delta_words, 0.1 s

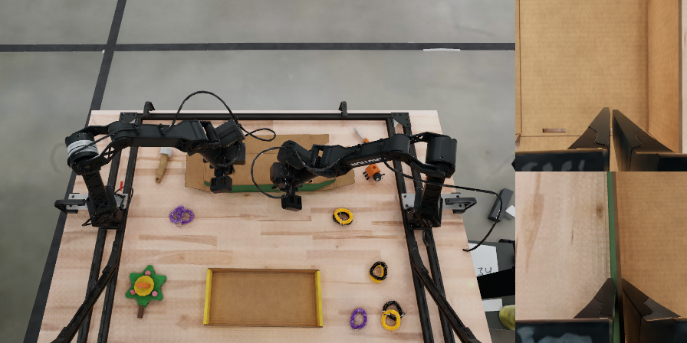R 43 1002 398, -59 81 0, -1 -1 100, 2. L -94 981 441, 32 95 0, 2 -1 -100, 1. Camera 1047, -1 91 41, 100 1 0

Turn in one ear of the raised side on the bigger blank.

R right 0 tipaway 0 close 2 L left 9 up 5 near 11 tipleft 1 open 1
